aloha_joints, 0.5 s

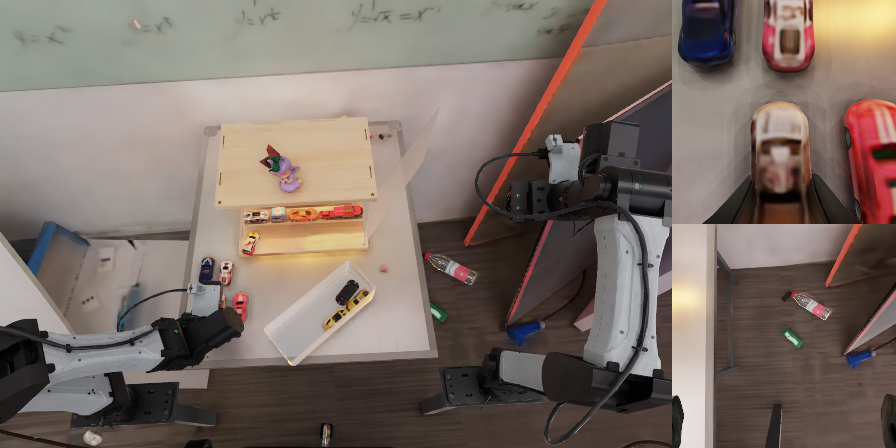R joints -12 77 98 -84 -6 -10, 275 -433 321, 48 0 -88, -1 -100 0, 98. L joints -64 82 25 -13 -34 -55, 189 214 21, 63 -2 -78, -5 -100 -2, 26. Camera -93 -42 956, 47 -3 -88, -5 -100 1
[-1.120, 1.428, 0.442, -0.235, -0.588, -0.961, 0.26, -0.212, 1.341, 1.715, -1.460, -0.099, -0.178, 1.00]

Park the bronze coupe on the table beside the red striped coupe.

[-1.124, 1.442, 0.446, -0.218, -0.592, -0.968, 0.16, -0.212, 1.341, 1.715, -1.460, -0.099, -0.178, 1.00]
